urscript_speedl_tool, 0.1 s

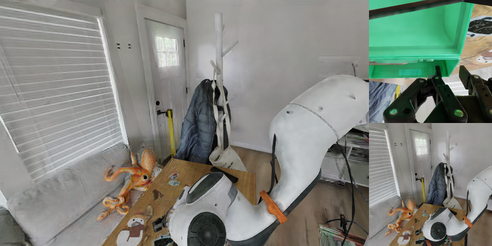R -84 517 409, -30 71 64, -91 -1 -42, 36. Camera 578, -2 36 93, 100 6 0

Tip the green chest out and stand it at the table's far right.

speedl(in_tool([0.010, 0.001, 0.011, 0.00, 0.00, 0.00]), a=5)
rq_move(150)
